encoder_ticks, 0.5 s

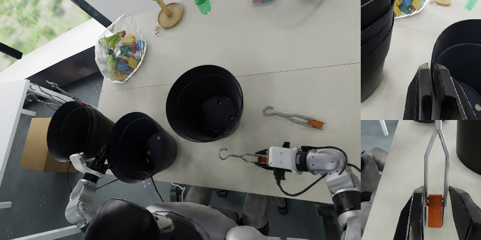R joints -36 -84 67 4 59 -34 63, 195 -135 75, -2 91 -41, 100 2 0, 23. L joints 32 39 81 -31 -68 66 -26, 179 362 172, 92 4 -38, 12 -97 19, 3. Camera 155 -204 718, 20 46 -87, 13 -89 -44
1643,1087,2814,2089,2721,1656,2766,23,2408,2495,2967,1692,1272,2798,1750,3

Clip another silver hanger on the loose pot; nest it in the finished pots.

1755,1139,2751,1911,2689,1623,2606,0,2408,2495,2967,1692,1272,2798,1750,0
